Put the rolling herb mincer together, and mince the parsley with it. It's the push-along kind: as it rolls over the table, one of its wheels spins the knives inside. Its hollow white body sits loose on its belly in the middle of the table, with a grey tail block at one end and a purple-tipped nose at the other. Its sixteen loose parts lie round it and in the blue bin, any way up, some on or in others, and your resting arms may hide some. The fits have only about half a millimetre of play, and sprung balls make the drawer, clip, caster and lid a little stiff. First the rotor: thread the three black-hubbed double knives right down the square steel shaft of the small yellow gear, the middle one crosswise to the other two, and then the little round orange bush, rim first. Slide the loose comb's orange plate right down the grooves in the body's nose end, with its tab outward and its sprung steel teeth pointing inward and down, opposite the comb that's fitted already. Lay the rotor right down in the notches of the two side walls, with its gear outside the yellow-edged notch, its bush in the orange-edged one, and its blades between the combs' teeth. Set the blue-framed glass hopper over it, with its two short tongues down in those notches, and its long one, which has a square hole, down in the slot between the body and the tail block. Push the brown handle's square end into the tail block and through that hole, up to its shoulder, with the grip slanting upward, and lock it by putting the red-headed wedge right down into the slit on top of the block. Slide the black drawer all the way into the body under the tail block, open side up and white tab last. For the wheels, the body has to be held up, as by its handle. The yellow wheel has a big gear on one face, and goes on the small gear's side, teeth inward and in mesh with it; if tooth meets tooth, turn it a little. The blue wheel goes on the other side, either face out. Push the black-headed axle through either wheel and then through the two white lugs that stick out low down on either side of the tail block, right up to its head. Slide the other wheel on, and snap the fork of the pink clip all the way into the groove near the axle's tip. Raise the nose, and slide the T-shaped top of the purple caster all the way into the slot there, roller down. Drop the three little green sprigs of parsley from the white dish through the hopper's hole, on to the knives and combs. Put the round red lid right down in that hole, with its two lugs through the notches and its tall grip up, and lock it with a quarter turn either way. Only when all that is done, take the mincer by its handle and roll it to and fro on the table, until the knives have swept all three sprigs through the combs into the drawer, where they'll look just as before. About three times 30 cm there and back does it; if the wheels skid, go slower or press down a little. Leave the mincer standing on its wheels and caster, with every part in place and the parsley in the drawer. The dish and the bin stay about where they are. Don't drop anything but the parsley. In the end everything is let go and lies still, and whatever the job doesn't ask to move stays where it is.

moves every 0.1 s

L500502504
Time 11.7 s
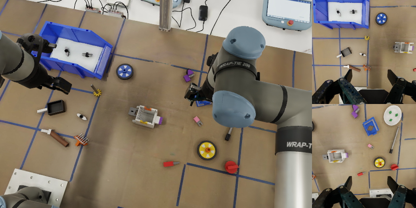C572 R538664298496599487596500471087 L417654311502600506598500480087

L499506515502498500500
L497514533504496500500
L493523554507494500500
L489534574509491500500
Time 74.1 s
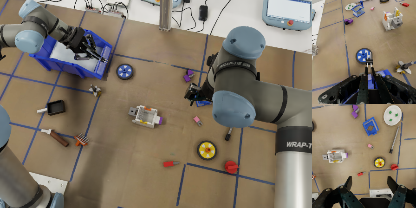C572 R538664298496599487596500471087 L435706371560578483453518413011

L567457434510527486490
L573451422511530483490
L574448412512531481490
L559458428510525485490
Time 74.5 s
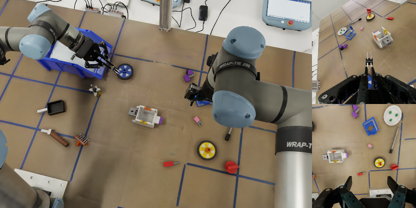C572 R538664298496599487596500471087 L453694353566571475437533430011

L561454418511527482490
L560453413512527481490
L560451406513528479490
L556452405513527479490
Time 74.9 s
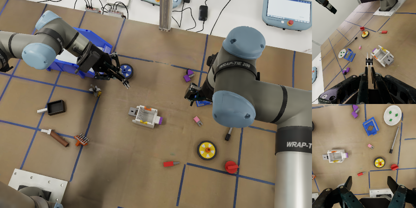C572 R538664298496599487596500471087 L468683333569564466430550449011

L549457412512525480490
L538464426510520483490
L527474444507515488490
L517484464504510492490
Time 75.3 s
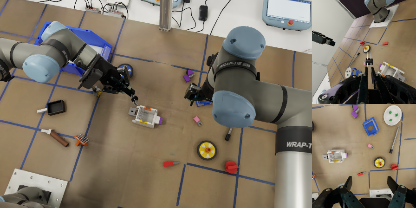C572 R538664298496599487596500471087 L478674314571557459430564467011

L509491479502506496490
L505496489501503498490
L502499494
L501500497
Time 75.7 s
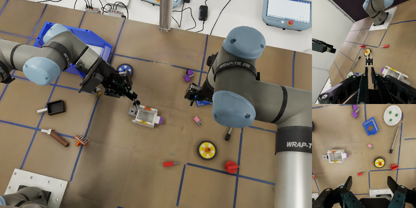C572 R538664298496599487596500471087 L480672311571555457431566471011

hold
hold
hold
R496502501501500502500
R486506503503499506500
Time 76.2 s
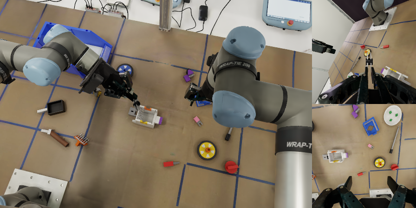C572 R538664298495599487596501471087 L480672310571555457431566471011

R471511505506498513500
R453516508510497520500
R436517511515495527500
R423516513519494533500
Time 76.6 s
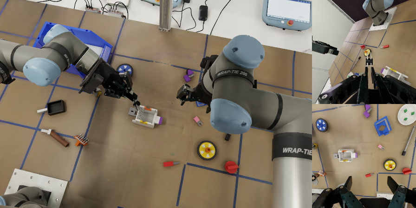C572 R528667300481598494595517474087 L480672310571555457431566471011

R414510513522493537500
R411502511525492539500
R413494508526492539500
R419486504526492537500
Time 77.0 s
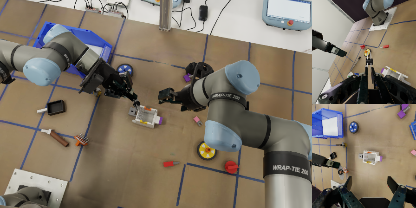C572 R507669303451587510585550486087 L480672310571555457431566471011

R429482501525492534500
R443480498522493528500
R458483497517495521500
R474488497511497514500
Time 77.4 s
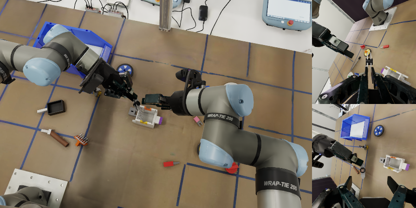C572 R492665303431569521571571502087 L480672310571555457431566471011

R485492498506498508500
R493496499503499504500
R497498499
hold
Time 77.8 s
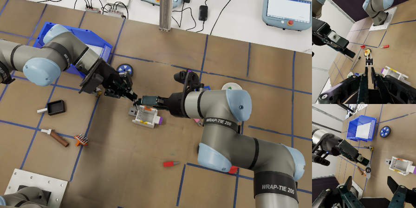C572 R490664302427565522567574505087 L480672310571555457431566471011

hold
hold
hold
hold
R498502501500500500460
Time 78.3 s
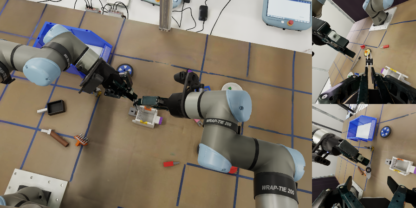C572 R489663302427564522567574506087 L480672310571555457431566471011

R496504501500500500460
R495505502500500500460
R493507502
R492508502499500500460
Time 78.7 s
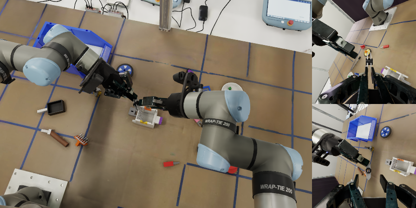C572 R489664302427564523567574506051 L480672310571555457431566471011

R492508502499501500475
R491508502499501500485
R491508502499501500485
R491509502
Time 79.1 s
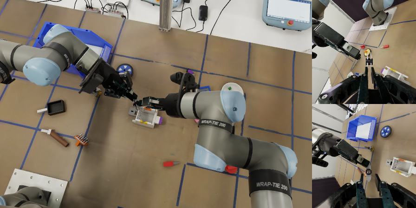C572 R487666303427564523567574505031 L480672310571555457431566471011

R491509502
R491509502
R492508502
R492508502
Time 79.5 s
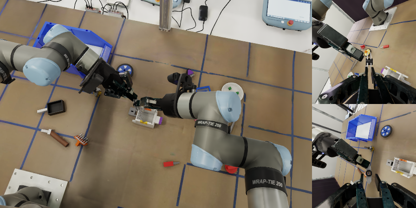C572 R485668303427564523567574505032 L480672310571555457431566471010

R494506502
R494506501
R495505501
R495505501
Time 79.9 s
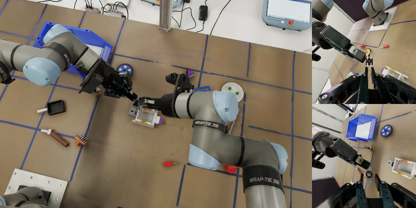C572 R484669304427564523567574505032 L480672310571555457431566471010

R495505501
R495505501
R496505501
R496504501
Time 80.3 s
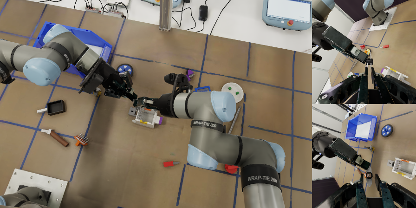C572 R483670304427564523567574505032 L480672310571555457431566471010

R496504501
R496504501
R496504501
R497504501
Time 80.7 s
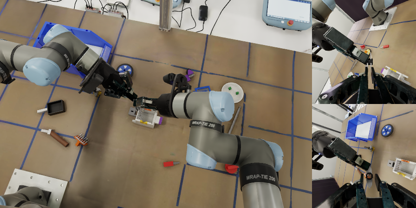C572 R482670304427564523567574505032 L480672310571555457431566471010

R497504501
R497504501
R497503500
R496503500
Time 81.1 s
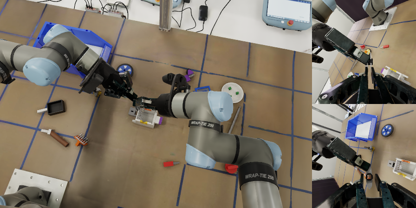C572 R481671305427564523567574505032 L480672310571555457431566471010

R496503500
R496503500
R497503500500500499468
R498502500500500499468
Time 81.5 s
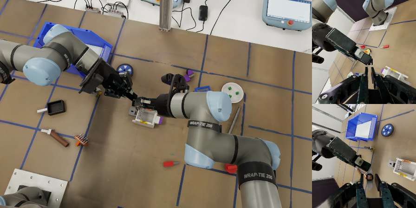C572 R481671305427564523567574505032 L480672310571555457431566471010

R499502500500500499468
hold
R499501500500499500481
R499501500500499500482
R499501500500499500482
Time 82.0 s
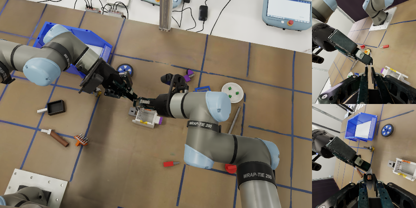C572 R481672305427565523567574505018 L480672310571556457431566471011

hold
hold
hold
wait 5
L501499500500500499514
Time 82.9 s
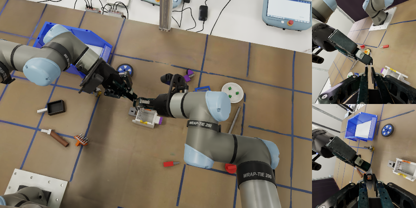C572 R480672305427565523567574506018 L479672310571556457431566471011

L501499500500500499512
L501499500500500499512
L501499500500500500512
L500500500500500500508
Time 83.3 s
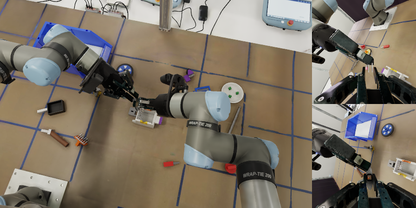C572 R480672305427565523567574505018 L480672310572555457431566471023

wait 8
L496496502
L491493505
L489491506
L486489508
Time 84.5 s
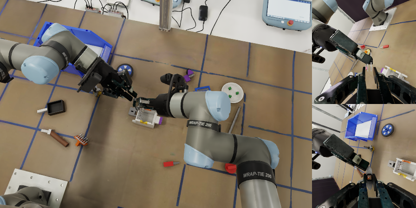C572 R480672305427565523567574505018 L478671311571555457431566471022

L485487509
L486488509
L485487509
L484487510
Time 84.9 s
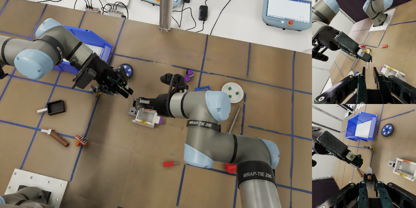C572 R480672305427565523567574505018 L475669313571555457431566471022

L486488509
L489490507
L493493505
L496496503
